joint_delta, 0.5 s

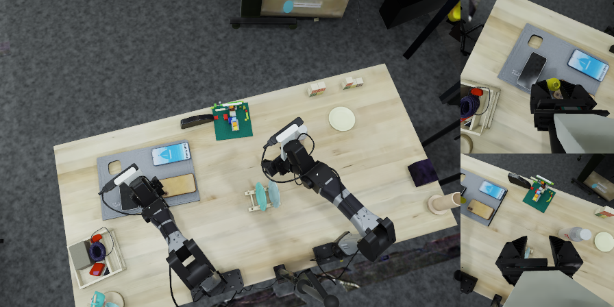R joints 24 87 76 -39 0 0, 391 -77 203, 59 26 -76, 40 -92 0, 68. L joints 22 100 66 -18 0 -1, 425 426 87, 55 24 -80, 40 -92 0, 36. Camera 58 174 1469, 28 -7 -96, -26 -97 0

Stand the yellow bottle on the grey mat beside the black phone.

R500500500500500500499 L621620756395514515480
